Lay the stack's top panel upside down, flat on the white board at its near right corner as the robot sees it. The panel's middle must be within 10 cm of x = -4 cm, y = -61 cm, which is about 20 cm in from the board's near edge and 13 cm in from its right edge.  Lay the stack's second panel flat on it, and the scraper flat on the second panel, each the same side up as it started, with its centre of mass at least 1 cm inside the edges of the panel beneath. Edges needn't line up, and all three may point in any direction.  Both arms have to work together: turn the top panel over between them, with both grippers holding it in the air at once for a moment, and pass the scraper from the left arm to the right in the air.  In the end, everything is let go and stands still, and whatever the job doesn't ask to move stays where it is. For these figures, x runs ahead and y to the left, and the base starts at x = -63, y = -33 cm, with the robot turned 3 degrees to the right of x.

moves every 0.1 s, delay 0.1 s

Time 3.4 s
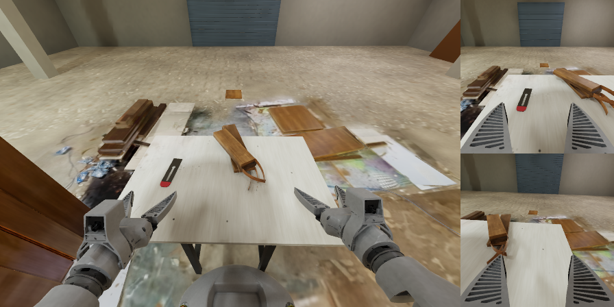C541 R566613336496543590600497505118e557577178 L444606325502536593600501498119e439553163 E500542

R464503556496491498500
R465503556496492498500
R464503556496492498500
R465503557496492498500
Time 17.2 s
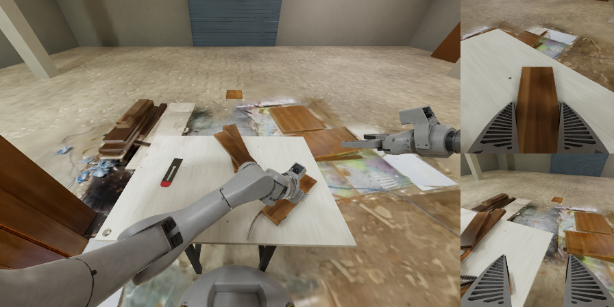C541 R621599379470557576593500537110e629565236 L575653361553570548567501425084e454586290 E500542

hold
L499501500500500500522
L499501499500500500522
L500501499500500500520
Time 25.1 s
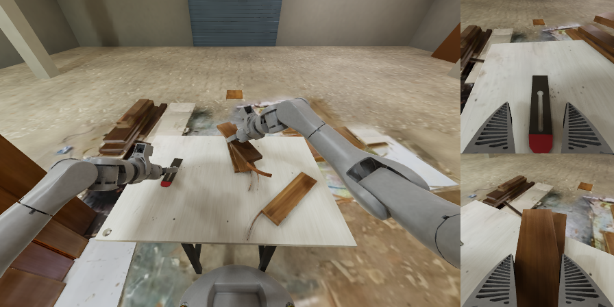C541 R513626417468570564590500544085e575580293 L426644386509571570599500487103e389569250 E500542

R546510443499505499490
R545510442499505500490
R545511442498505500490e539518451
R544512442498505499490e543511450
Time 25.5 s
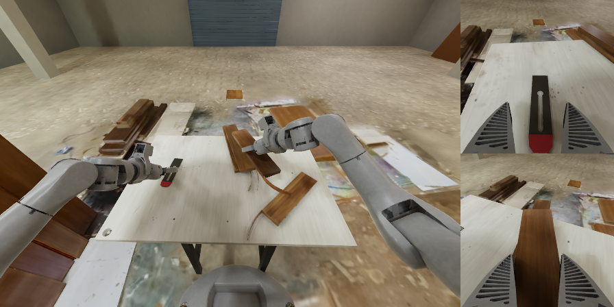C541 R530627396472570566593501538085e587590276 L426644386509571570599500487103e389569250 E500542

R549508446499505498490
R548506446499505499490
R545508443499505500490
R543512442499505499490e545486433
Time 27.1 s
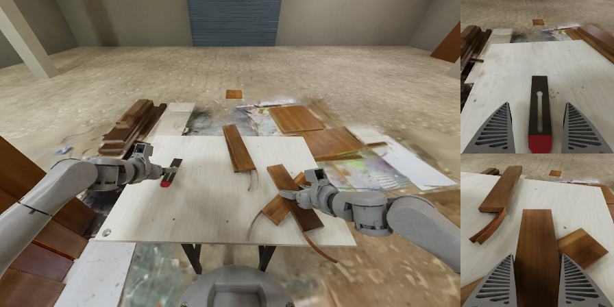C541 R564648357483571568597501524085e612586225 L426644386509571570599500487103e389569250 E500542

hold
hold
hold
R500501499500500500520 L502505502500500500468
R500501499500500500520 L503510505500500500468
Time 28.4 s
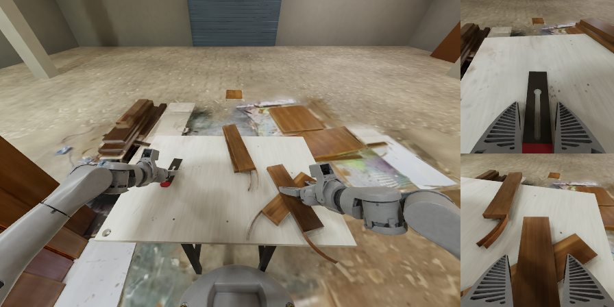C541 R565637355483570569597500524103e614584224 L428653389509571570599500487071e392572254 E500542

R500493495 L501500503
R500498498
hold
hold
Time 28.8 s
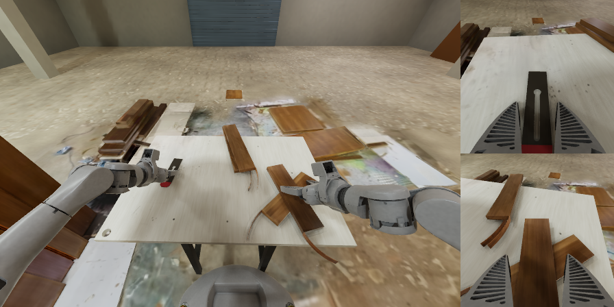C541 R565636353483571569597500524103e614584224 L428653390509571570599500487071e392572254 E500542

hold
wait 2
L500501500500501500495
L500502500500501500495
L498501500500500501495
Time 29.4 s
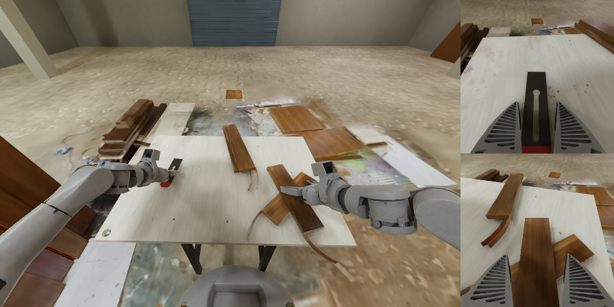C541 R565636353483571569597500524103e614584224 L429654390510571570599500486066e392572254 E500542

L499501500500500501495
L499501500500500500495
L500502499500500500495
L500502499500500500495
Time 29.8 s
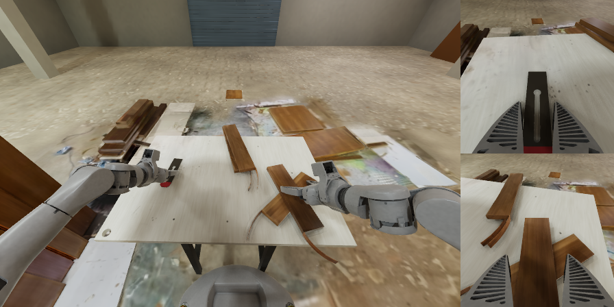C541 R565636353483571569597500524103e614584224 L429654390510571570599500486059e392572254 E500542

L500502499500500500495
L500502499500500500495
L500503498500500500495
L500502498499500500495
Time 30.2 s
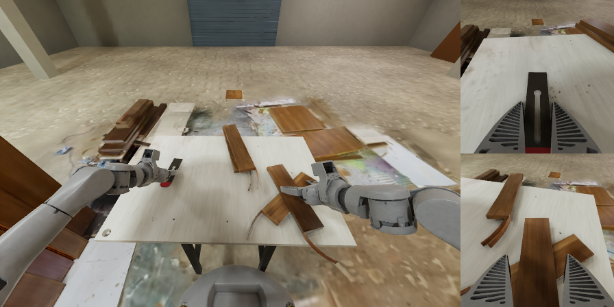C541 R565636353483571569597500524103e614584224 L428654391509570571599500486051e392572254 E500542

L500502498499500500495
L500502498499500500495
L500502498499500500495
L500502499500500500495
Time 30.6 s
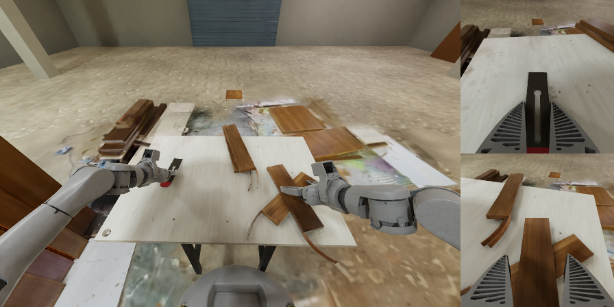C541 R565636353483571569597500524103e614584224 L428654391509570571599500486045e392572254 E500542

L500502499500500500495
L500501499500500500495
L500501499500500500507
hold
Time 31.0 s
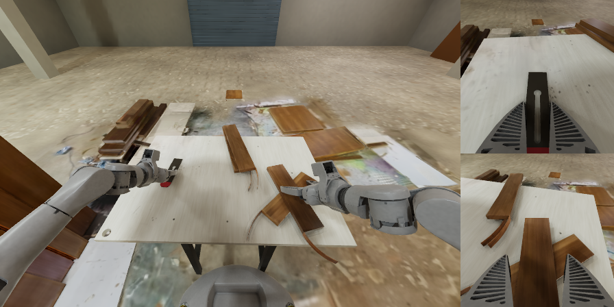C541 R565636353483571569597500524103e614584224 L428654391510570571599500486045e392572254 E500542

hold
hold
R498499500501498500495 L500494499499500500505
R497497501502496499495 L500487499
R494495502503492497490 L513472497502505501500
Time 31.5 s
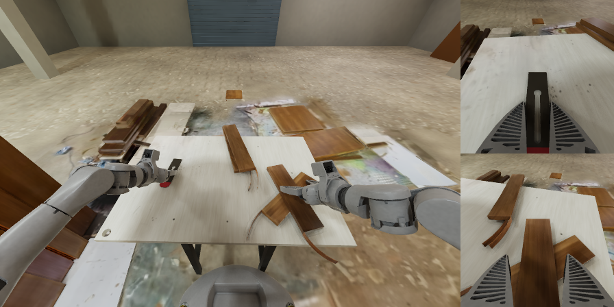C541 R564635354482570569596499526098e616582224 L427653390508571570599502487045e391571254 E500542

R490492503505487496490 L529459496504510502500
R487488505507482495490 L547466489506518504500
R484488504508479494490 L560475485507523506500
R484489504508478493491 L560478485509525509500
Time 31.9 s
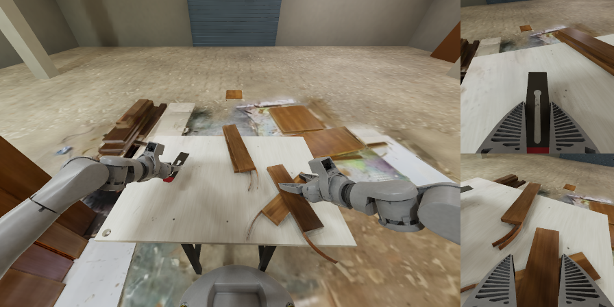C541 R559629357469564570587490548082e622575225 L444641386520567572593509466045e388566253 E500542

R483489503508478493495 L558475488510525509500
R483488504508477493500 L558474489511525509500
R483488504508477493500 L559473490511525508500e497487509
R484487505509477493500e505491512 L560471490511526508500e499490513
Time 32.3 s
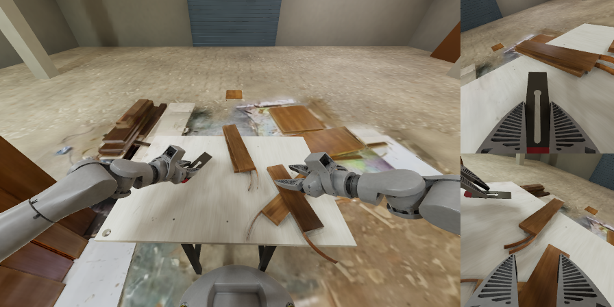C541 R551623359453560565567475570078e628566228 L467634380537561570574526438045e386559256 E500542

R484486505509477493500e502498514 L561471490511525508500
R483484508509478494500 L560469491511525508500
R484481510510477493500 L560467492511525508500
R485480510511477493500e500501528 L560467493512525508500
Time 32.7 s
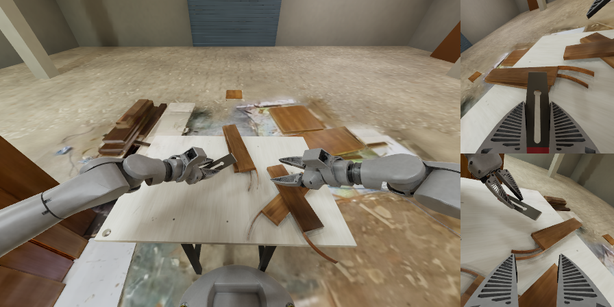C541 R544618360439558554538462584078e629564235 L491627373554559560544541420045e387557263 E500542

R485479512511477493500e494513529 L561466493512525508500
R483477514511478494500 L555468494510522506500
R484473518512479494500 L548469496510519505500
R482480518510483495500e482523535 L533477498507514503500
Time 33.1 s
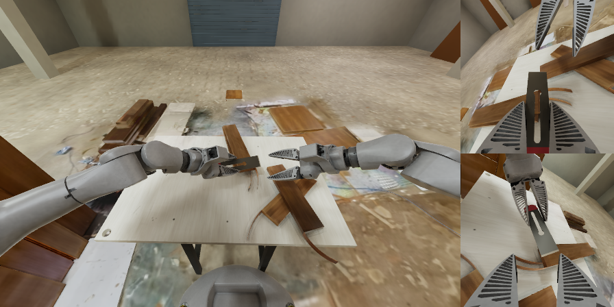C541 R537614361429559540506449586078e627567247 L512619368565559549513554417045e390557273 E500542

R480486518508486497500e478525533 L522483500505509501500e507504511
R476498514505492499500 L510489503503504501500e504505504
R478505515503497500500 L506494500
R482509510 L501497501
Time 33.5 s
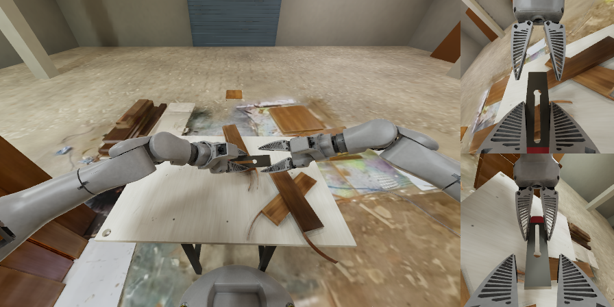C541 R529613367426558535494443582078e621574257 L517615367568558545506557418045e392558277 E500542

R487509508 L500497502
R494506504 L500497502
R499504502 L500497502
R502503501 L500498501
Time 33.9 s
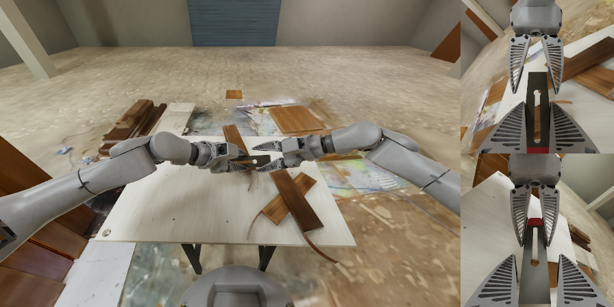C541 R525615369426557535494443582078e618577260 L517615367568558545506557418045e393558277 E500542

R501504500
R501503500
R501503500
R501503500
R501502500
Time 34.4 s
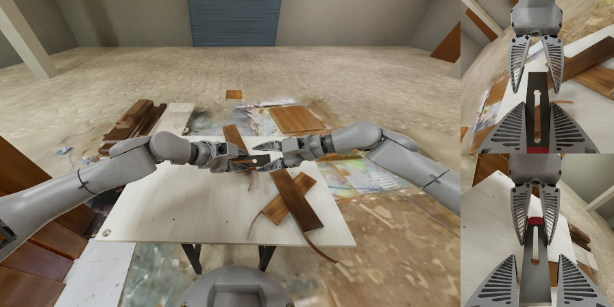C541 R526615369426558535494443582078e618577260 L517615368567558546506557418045e393558277 E500542

hold
hold
hold
R500500499500500500460
R500500500500500500460
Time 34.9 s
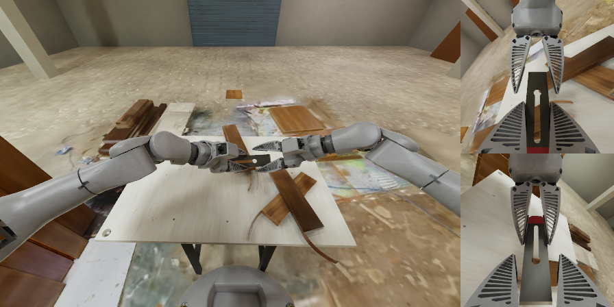C541 R526615369426558535494443582059e618577260 L517615368567558546506557418045e393558277 E500542

R500500500500500500460
R500500500500500500460
R500500500500500500460
R500500500500500500460
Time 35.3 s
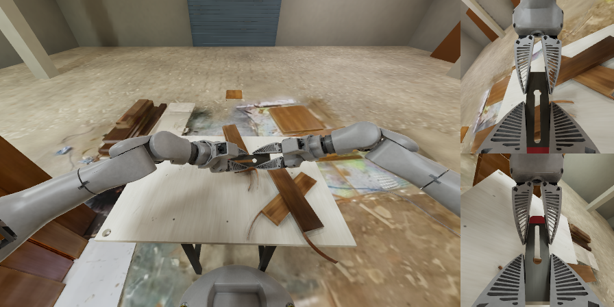C541 R526615369426558535494443582046e618577260 L517615368567558546506557418045e393558277 E500542

hold
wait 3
L501500499500500500540
L501500499500500500540
L499500500500500500525
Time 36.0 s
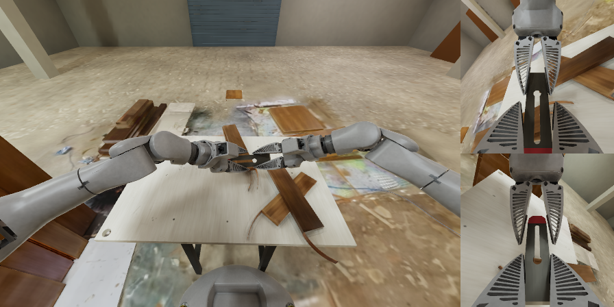C541 R526615369426558535494443582046e618577260 L517614368568558546506558418080e393558277 E500542

L499501501500500500505
hold
L499501501
hold
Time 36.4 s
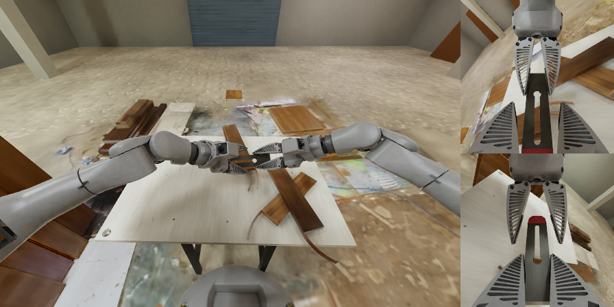C541 R526615369426558535494443582046e618577260 L518614368568558546506558419084e392557276 E500542

L495497498
L491494495
R502501499500502500490 L481485485
R504501498499504501490 L475480476
R510504494496509502490 L462481476
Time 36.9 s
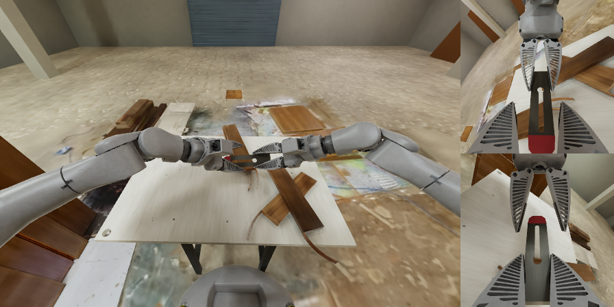C541 R526616369427558537496443582046e619576257 L510607365567557547506559420084e387549270 E500542

R514507490493513503490 L453485477
R516512486492516504490 L453493481e486449460
R517513484491517504490 L458500484e494458466
R519517481490518504490 L467512482494500500500
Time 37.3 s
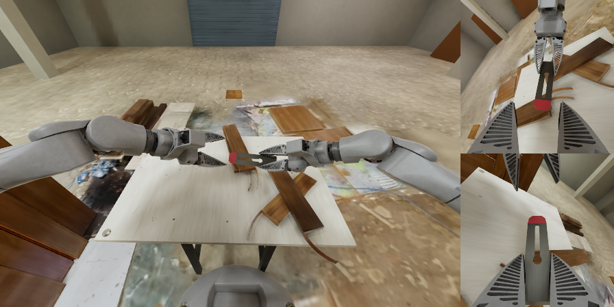C541 R533616367433557547518450585046e623574248 L492596362567555549506562422084e381534257 E500542

R520517480490519504490 L473516482494500499500
R521519478489521505490e498506463 L483518483494500498500e497523479
R521520477488522506490e491513463 L490519484494500498500e496534483
R521520476487523507490 L495502498
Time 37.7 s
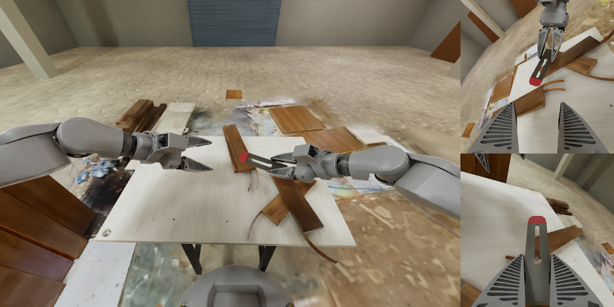C541 R542620363445559559546463580046e623575235 L484601357568558545505557418084e380532249 E500542

R522517478488523507490 L498497502
R522515479489523507490 L498499502e500520496
R522514480489523507490 L498500501e501526495
R522512482489523507490 L501496503
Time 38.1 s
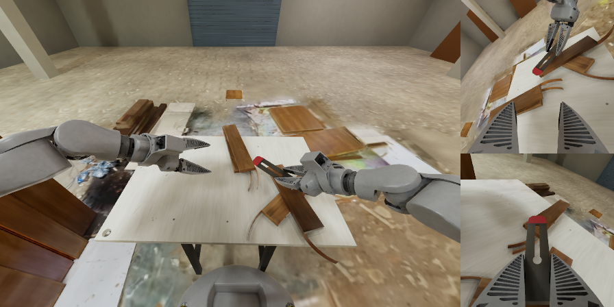C541 R552625356460564566573479565046e614584226 L483601357568558545506557418084e379539246 E500542

R523511484489524506490 L501497502
R522510486490523506490 Le502520497
R520508488492522506490 Le503525496
R516513491494519506490e480512499 L501498502
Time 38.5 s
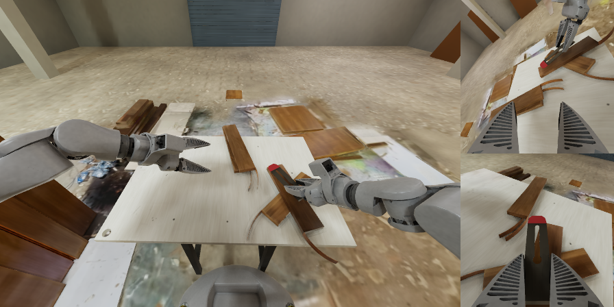C541 R561631349476571566592494540046e601594224 L483600358568557546506558419084e380544246 E500542

R517518493494516504490
R514522494496511503490
R508522496497506502490 Le503517498
R503519496498503501490 Le503517498
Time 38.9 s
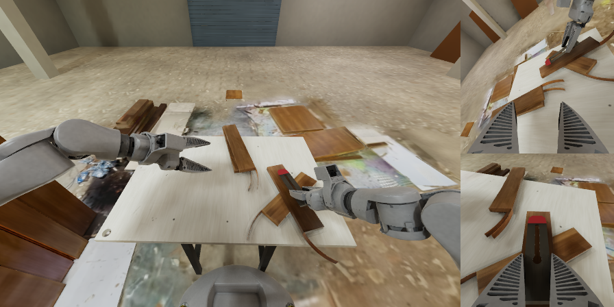C541 R566638347484574565597500525046e598596222 L483600358568558546506558419084e380547245 E500542

R500515498e519488490
R500510498e525484491
R502509497
R500506497
